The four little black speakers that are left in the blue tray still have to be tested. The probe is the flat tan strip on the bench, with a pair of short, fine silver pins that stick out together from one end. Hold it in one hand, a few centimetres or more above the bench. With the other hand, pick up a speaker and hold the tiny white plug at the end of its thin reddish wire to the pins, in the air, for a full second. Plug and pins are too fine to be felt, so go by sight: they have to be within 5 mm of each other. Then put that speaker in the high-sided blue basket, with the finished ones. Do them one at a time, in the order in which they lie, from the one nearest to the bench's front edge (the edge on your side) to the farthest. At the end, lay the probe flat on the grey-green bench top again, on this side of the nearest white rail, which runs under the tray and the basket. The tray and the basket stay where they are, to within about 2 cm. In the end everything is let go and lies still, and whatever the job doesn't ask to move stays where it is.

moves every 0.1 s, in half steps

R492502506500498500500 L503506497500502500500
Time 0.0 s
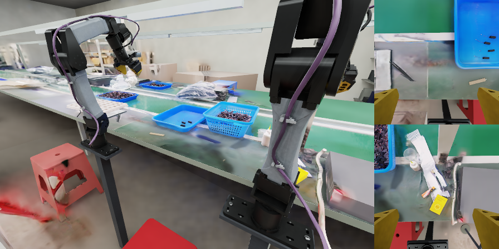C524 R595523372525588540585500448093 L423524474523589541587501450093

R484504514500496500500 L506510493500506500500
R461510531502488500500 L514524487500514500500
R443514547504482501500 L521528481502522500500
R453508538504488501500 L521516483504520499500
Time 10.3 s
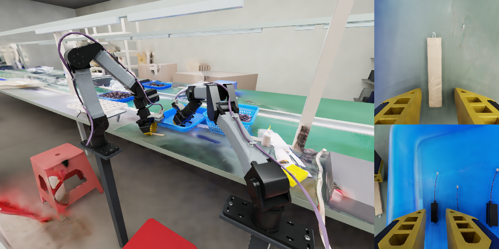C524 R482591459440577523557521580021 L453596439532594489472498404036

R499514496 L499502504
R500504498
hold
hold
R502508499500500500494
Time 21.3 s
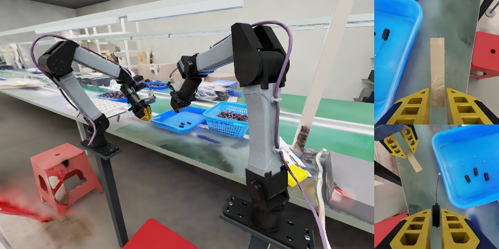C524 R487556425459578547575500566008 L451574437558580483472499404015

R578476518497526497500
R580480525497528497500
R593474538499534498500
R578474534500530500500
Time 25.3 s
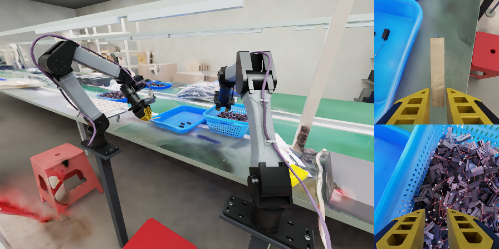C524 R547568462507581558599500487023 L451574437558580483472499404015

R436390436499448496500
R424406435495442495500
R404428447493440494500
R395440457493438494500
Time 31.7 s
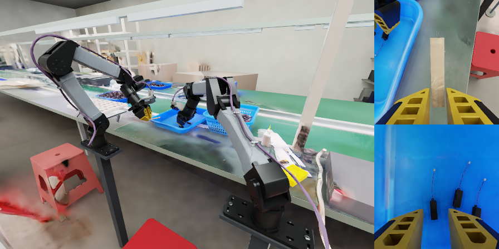C524 R490590460463586534553490584028 L451574437558580483472499404015

R498520500
R499522496496504499500
R499522496496504499500
R499524496496504499500
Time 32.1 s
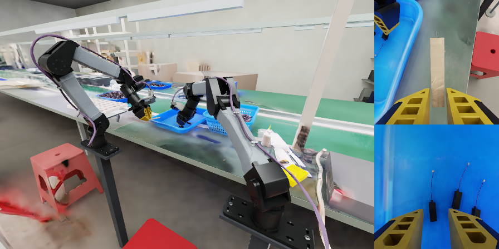C524 R490590460463586534553490584028 L451574437558580483472499404015

R501520494494504499500
R501516496
R503512497
R504506499
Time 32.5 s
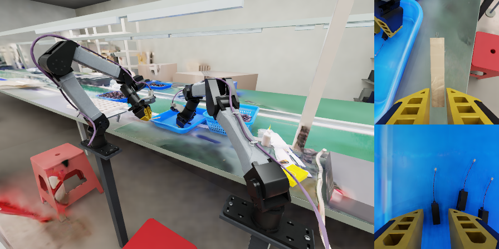C524 R490593460463587533554491583028 L451574437558580483472499404015

hold
hold
hold
hold
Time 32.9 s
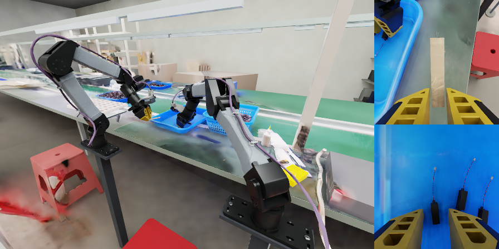C524 R490593460464587533555491583028 L451574437558580483472499404015

R502498500500500498478
R500498498500500500478
R500498498500500500490
hold
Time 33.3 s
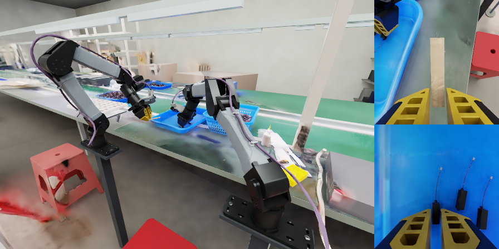C524 R490593460464587534555491583008 L451574437558580483472499404015

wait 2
R500484500502500500500
R500470502506500501500
R499442506510500502500
R496414507515500506500
R496384509521500507500
R495356511527500509500
R490344499522502510500
R485352486518502509500
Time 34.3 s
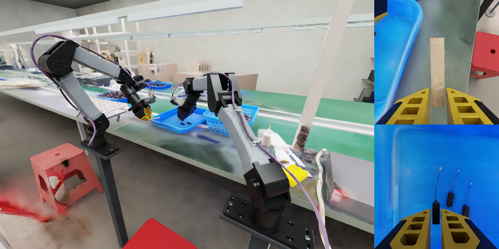C524 R489581461462584539555487582008 L451574437558580483472499404015

R482386456510506509500
R482412432504506509500
R488434417503510513500
R490436425510512517500
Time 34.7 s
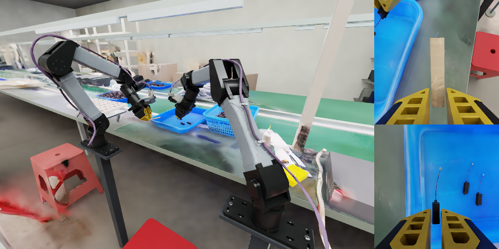C524 R488577447462586534557493582008 L451574437558580483472499404015

R492436457514512516500
R492434465518512519500
R493438463520512520500
R497448448514512518500
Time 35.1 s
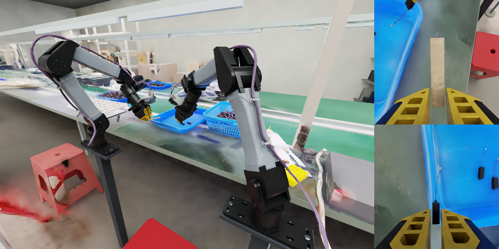C524 R489577435461585535562497578008 L451574437558580483472499404015

R490444444516512519500
R482440450517512521500
R484446450516512519500
R485446471516510517500
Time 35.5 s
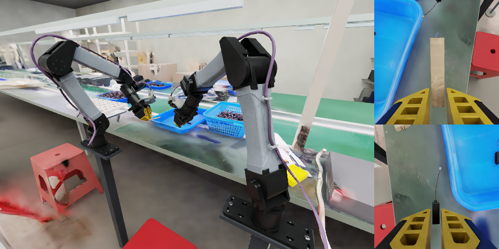C524 R488576423459584535566501575008 L451574437558580483472499404015

R478450488517508515500
R472452497517508515500
R468456496515506512500
R470456495515506512500
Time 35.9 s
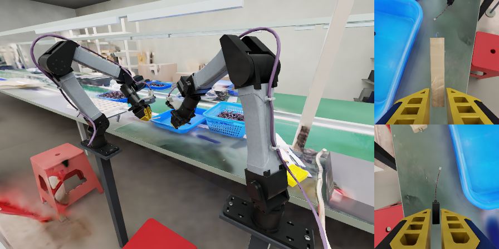C524 R484576420457583537567502574008 L451574437558580483472499404015

R477452500516506510500
R486450505516506510500
R487450511516506510500
R482452512515504508500
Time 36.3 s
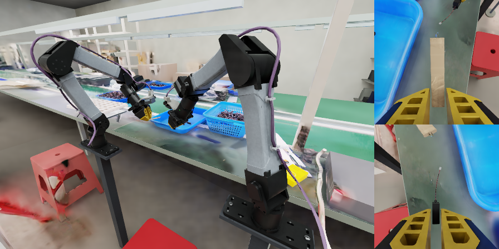C524 R482576419457582538569503573008 L451574437558580483472499404015

R479454511515502508500
R476454512515502508500
R481454516515502508500
R487454519515502508500
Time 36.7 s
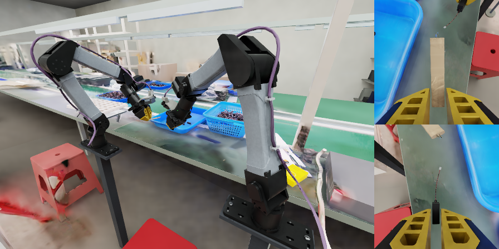C524 R480576417457582537569503573008 L451574437558580483472499404015

R491454520515502508500
R491454520515502508500
R491452520516502508500
R491454520516502508500
R491454520515500508500
R492458516513500507500
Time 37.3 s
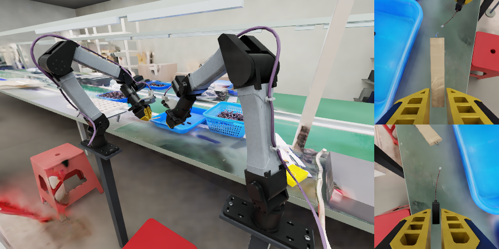C524 R480574419456580540569502572008 L451574437558580483472499404015

R493464511511500507500
R496476507507500504500
R500492502
hold
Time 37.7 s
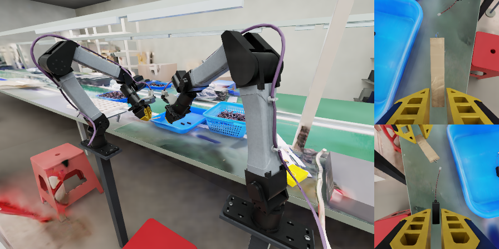C524 R479569420454577544569500572008 L451574437558580483472499404015

R500508498
R500508498
R500506498
R500508498
R500508498
R500508498
R500508498
R500506498
R500506498
R496510501
R491512504
R486514507
R483520508
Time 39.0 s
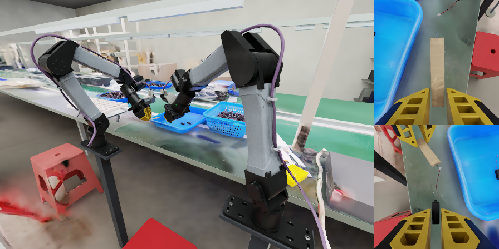C524 R477568421453576544569500573008 L451574437558580483472499404015

R485528509
R488528507
R492522506
R495516505
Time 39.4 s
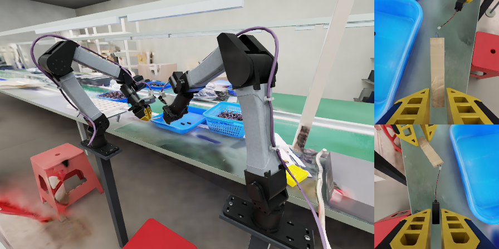C524 R476570421454577544569500573008 L451574437558580483472499404015

R497514505
R497514505
R497514505
R497514505
R497512503
R497506503
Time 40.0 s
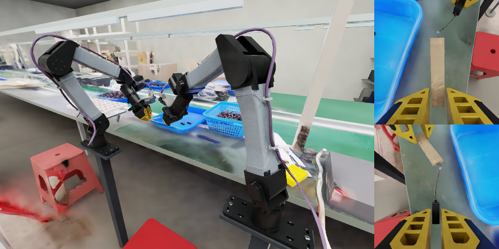C524 R476572421454578543569501572008 L451574437558580483472499404015

hold
hold
hold
hold
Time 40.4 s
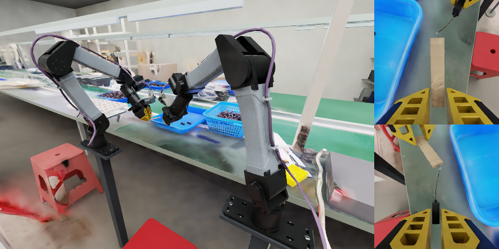C524 R475572422454578543569500572008 L451574437558580483472499404015

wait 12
R507494496
R514486493
R536468489
R559450486498502500500
R582438488499510498500
R601430493499518498500
R607434494497522497500
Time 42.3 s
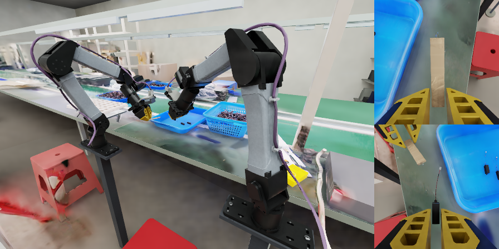C524 R484565423457577547573500568008 L451574437558580483472499404015

R579460489495516497500
R580472494491518494500
R585472499491524494500
R601462509491530496500
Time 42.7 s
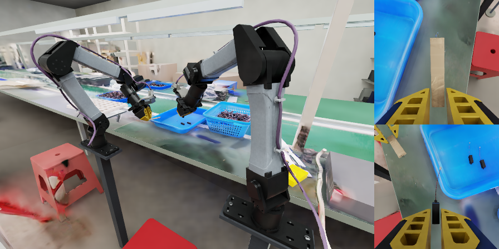C524 R494563424463580547579501561008 L451574437558580483472499404015

R583460507497526497500
R585458507497528497500
R585460507495530497500
R594458512495532497500
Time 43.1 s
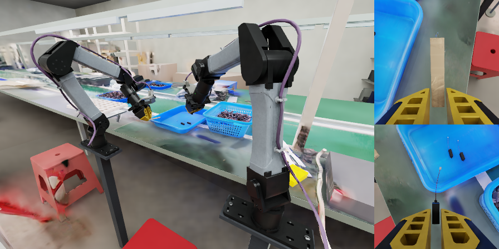C524 R505559428470581550586500550008 L451574437558580483472499404015

R607460519495538497500
R608472515491540496500
R598480511488538497500
R598488513486538497500
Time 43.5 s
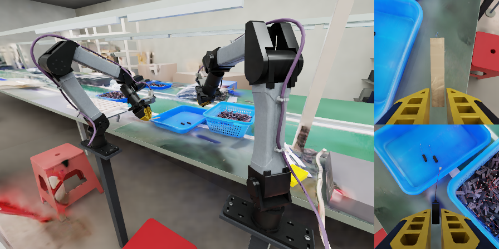C524 R518552434480581556594500534008 L451574437558580483472499404015

R602500514483538496500
R598510511481538495500
R600514511480538497500
R600516511480538497500
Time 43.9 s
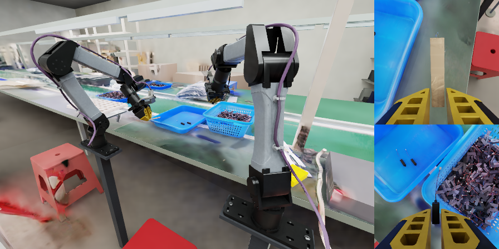C524 R531551440490583555599500517008 L451574437558580483472499404015

R600516513482538497500
R599528515482538497500
R595540514482538499500
R594548518482536499500
